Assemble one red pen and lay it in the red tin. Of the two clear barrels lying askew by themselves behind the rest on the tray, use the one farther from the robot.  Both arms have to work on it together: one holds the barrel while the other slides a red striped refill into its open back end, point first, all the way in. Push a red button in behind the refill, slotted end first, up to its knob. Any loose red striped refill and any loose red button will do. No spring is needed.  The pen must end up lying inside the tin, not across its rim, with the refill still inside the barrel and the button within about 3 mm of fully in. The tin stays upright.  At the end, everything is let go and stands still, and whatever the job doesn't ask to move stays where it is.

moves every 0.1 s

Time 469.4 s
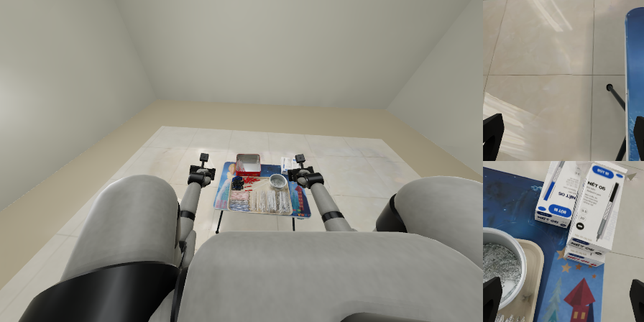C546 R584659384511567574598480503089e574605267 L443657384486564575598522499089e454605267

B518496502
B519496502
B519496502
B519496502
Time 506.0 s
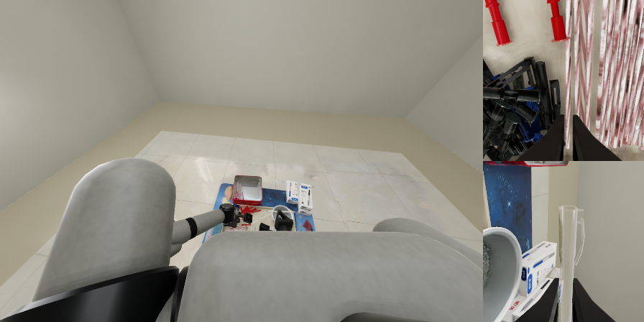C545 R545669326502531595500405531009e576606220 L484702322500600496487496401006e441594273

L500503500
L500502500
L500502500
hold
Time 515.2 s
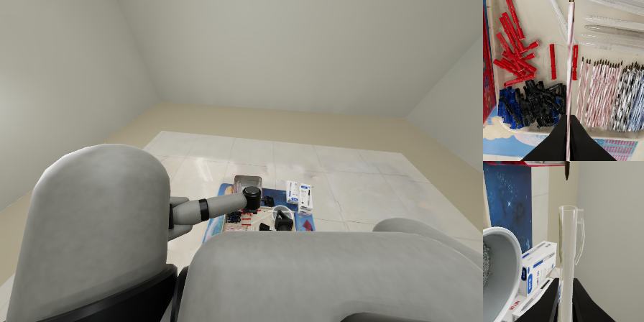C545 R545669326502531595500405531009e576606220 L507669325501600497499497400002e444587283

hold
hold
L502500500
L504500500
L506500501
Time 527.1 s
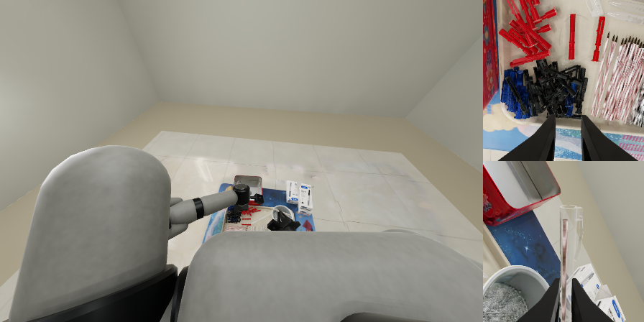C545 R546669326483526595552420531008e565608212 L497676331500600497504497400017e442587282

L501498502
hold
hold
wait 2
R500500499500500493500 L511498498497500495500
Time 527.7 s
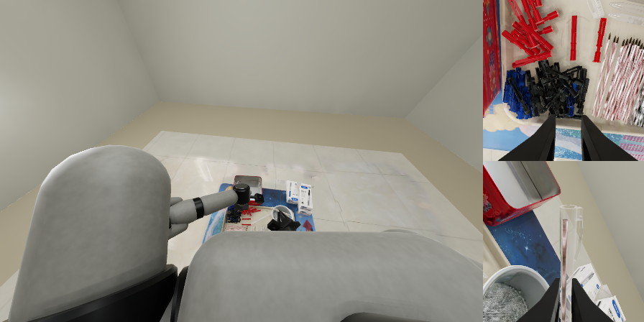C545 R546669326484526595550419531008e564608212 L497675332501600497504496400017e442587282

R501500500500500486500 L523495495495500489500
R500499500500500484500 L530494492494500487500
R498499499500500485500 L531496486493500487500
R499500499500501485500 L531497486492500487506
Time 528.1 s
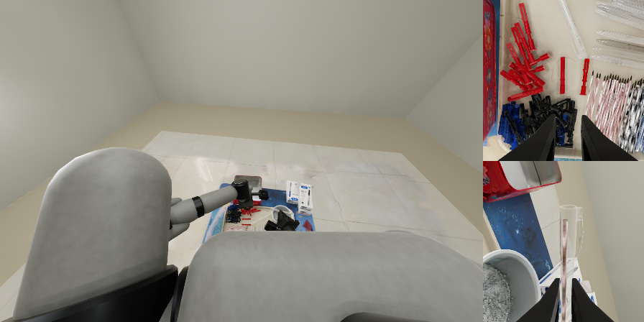C545 R546669326490529595531410531008e564608211 L507672331518598489504489401018e442589281

R498500499500501485500 L532495489493500486506
R498499499500500485500 L532495489493500487505
R499499499500500484500 L531495488493500487500
R500501499500500484500 L531497490494500489500
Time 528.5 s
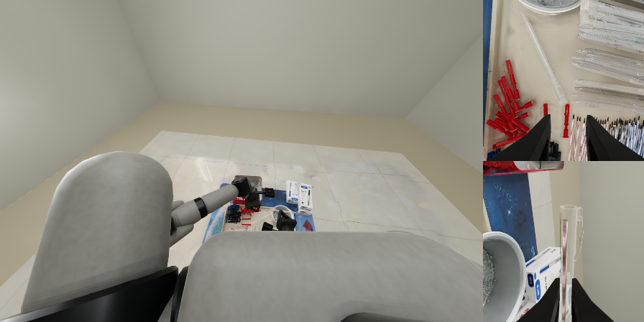C545 R547668326498530596509405530008e562608211 L519669328535592482502480402024e444592280

R499501499499500485500e507500504 L528499491495500492500
R499502499499500491500e511500505 L521500492497500495500
R499502500499499497500 L516502494498500497500
R502502500 L516504496
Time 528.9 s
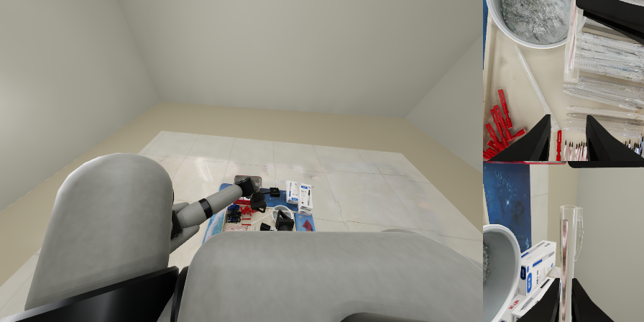C545 R546668326501530595501405530008e564608212 L526669327540589479500477403024e448594280

L517503497
Re510499504 L512502497
Re512499505 L509503496
L507505497
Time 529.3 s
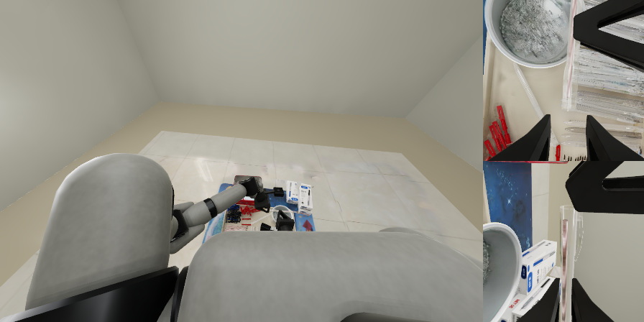C545 R546669326501531595500405531008e566608213 L531668327542588478499476403024e451595280

L508505497
L509504498
L509504497
Re510499505 L508504497
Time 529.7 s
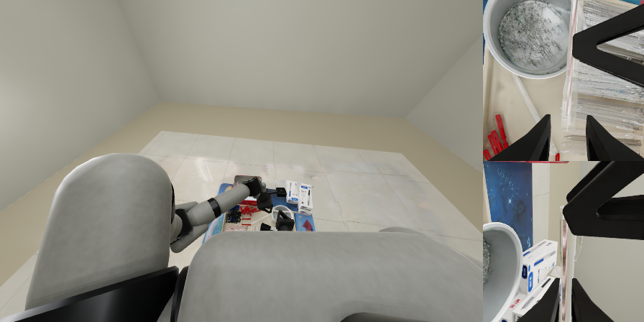C545 R546669326502531595500405531008e567607213 L534669327542588478499476403024e453595281

Re511499505 L505504498
R501498501 L502504498
L501504498
L500504498
L500504498
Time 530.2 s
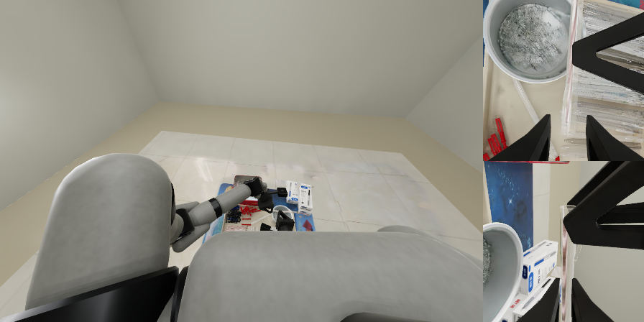C545 R546669326501531595500405531008e569607214 L535669327542588478499476403024e454595281

L500504498
L501503498
hold
hold
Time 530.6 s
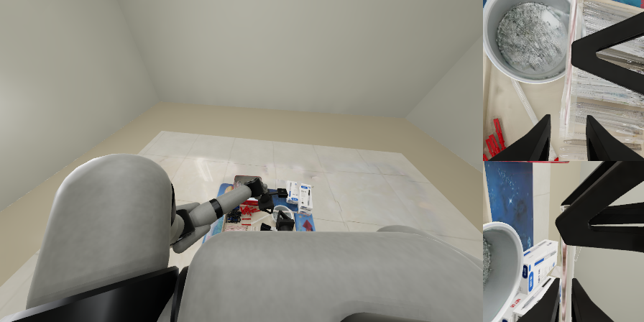C545 R546669326501531595500405531008e569607215 L535670326541588478500476403024e454596281

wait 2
L499500500500503499491
L498500501500507498491
L498499501500505499488
L496499502500502501493
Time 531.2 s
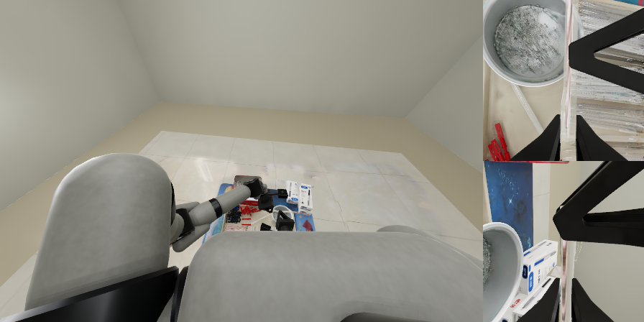C545 R546669326501531595500405531008e569607215 L535670326542588477495477403009e454595282

L497498501
L498498500
L498499500
L497499500
R500501500500500500514 L498499500
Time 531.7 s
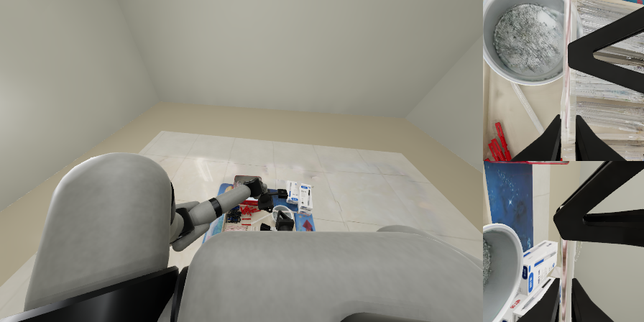C545 R546669326501531595500405531010e569607215 L535670326541588476494477403009e454595282

R501501500500500500506
hold
hold
hold
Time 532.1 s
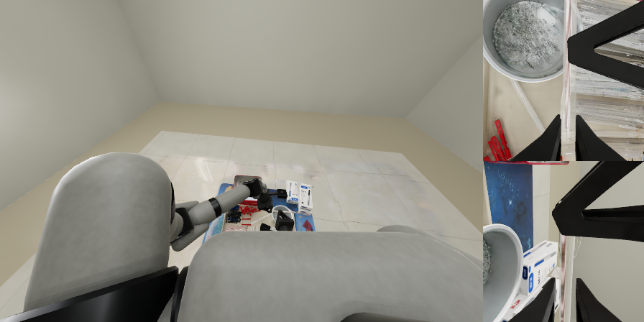C545 R546669326501531595500405531014e569607215 L534670326541588476494476403009e454595282

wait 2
R501500502500502499500
R501500503500505498500
R500501502499504498500
R497501501e503501505
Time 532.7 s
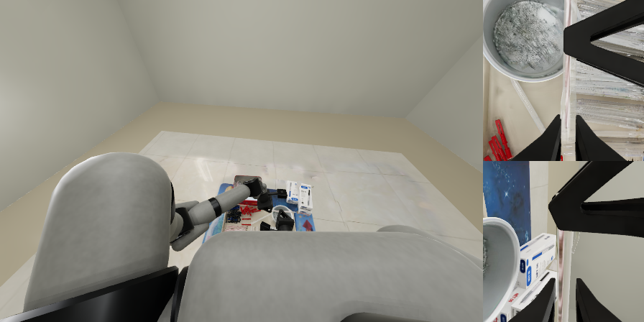C545 R547668327506530595500405531014e568608215 L534670326541588476494476403009e454595282

R497502500499500500493e505500504
R498501501500499500493
R498500501
R498500501
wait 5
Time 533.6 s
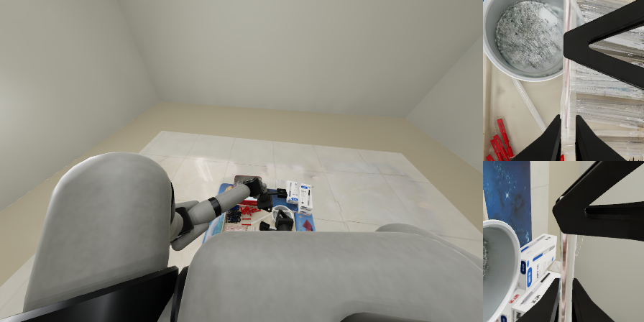C545 R547669327506531595500405531008e569608216 L534670327541588476494477403009e454595282

L499500501
L498500503
L498500504499500500515
L499499503500500499515
L492498504501500500510
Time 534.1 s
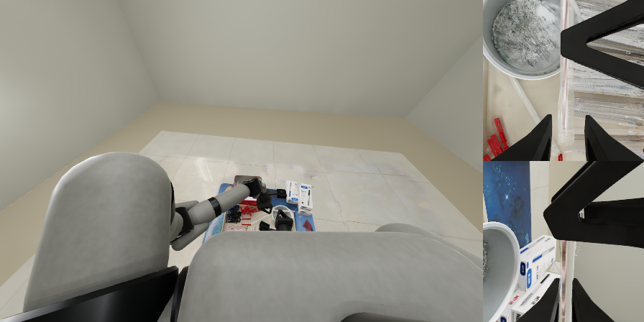C545 R546669327506531595500405531008e569608216 L533670326540588475494476403022e453594282

L484496504
L471497505503499506500
L463499507506498511500
L461500507508498513500
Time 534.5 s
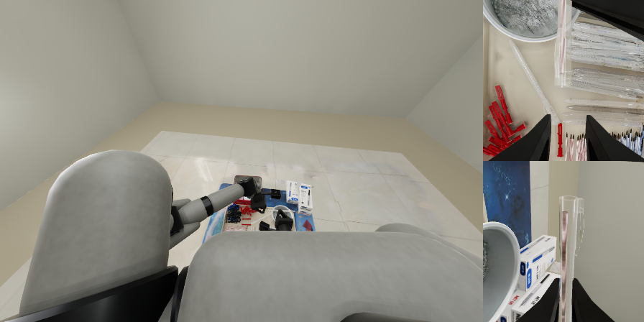C545 R546669327506531595500405531008e569608216 L523669326532592479496479402023e447591282

L459501508508498514500
L469500508507499511500
L470500510508499510496
L466500509509499512500
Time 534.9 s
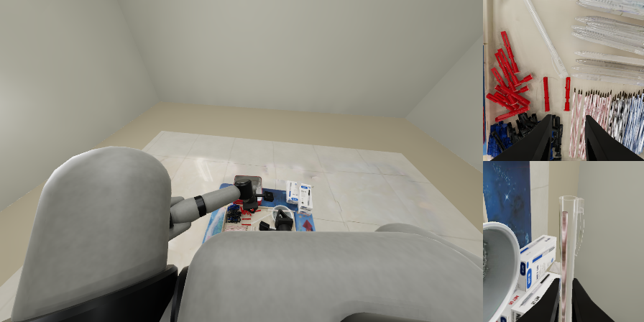C545 R546669327506531595500405531008e569608216 L510670327517598487500486401021e443588282

L470500508507498510500
L474506509506498509500
L475513509507499510500
L481525505505499508500
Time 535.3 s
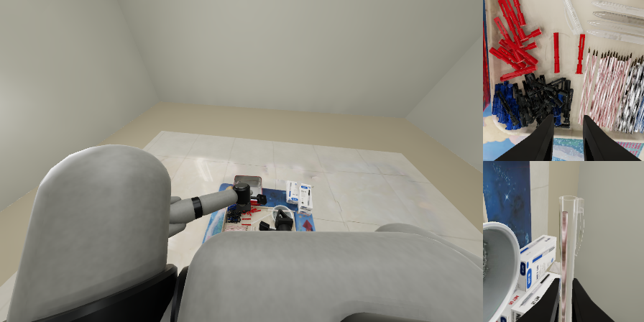C545 R546669327506531595500405531008e569608216 L501673328506600493502493400020e441586282

L491532505504499505500
L501525502
L507522501
L506521505
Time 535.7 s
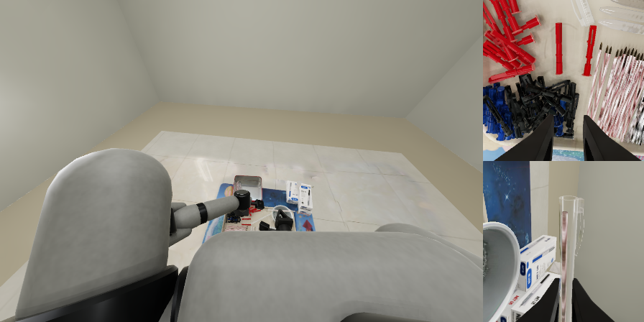C545 R546669327506531595500405531008e569608216 L498685328500600495503495400020e445591281

L505521504
L505518501
L505513503
L505510504
